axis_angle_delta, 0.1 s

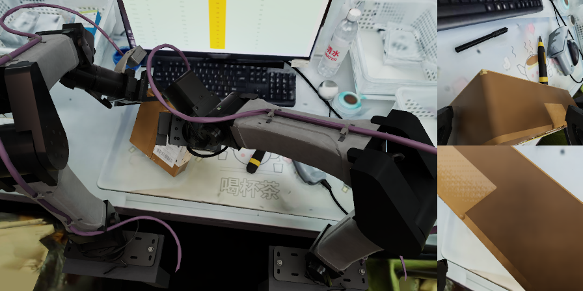R 238 101 137, 34 43 -84, 17 -90 -40, 90. L 325 184 164, 25 -73 -64, -33 -69 65, 90. Camera -103 -7 709, 50 3 -87, 10 -100 2

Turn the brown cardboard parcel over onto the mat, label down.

right position: 1.1 0.6 5.8; rotation: 0.12 -0.99 -0.11 8.9
left position: -1.6 -0.5 4.1; rotation: -0.80 -0.57 -0.17 5.4
